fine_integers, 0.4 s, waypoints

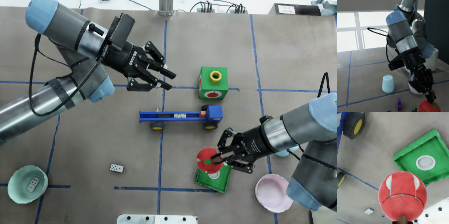R 290 -170 170, -20 60 -78, -84 -51 -18, 16. L 459 -22 321, -26 -87 -42, -96 28 0, 29. Camera 195 -22 807, 35 0 -94, 2 -100 1
29008,-16979,17050,-22980,11983,6629,1576,45876,-2233,32065,12596,-16850,8021,2913

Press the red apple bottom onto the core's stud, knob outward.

26524,-18825,16526,-23263,13944,7081,0,45850,-2249,32100,12660,-16894,7945,2859
